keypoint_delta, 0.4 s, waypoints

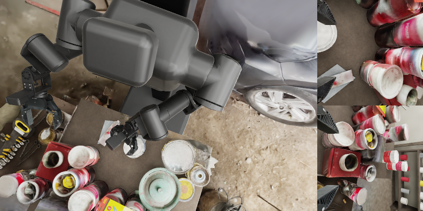R -491 754 67, -11 57 -81, -99 0 14, 108. L -197 913 -3, -44 80 -41, -69 -1 72, 108. Camera 1069, 0 97 22, 100 0 0

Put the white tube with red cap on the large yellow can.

L397586559527523497557524532
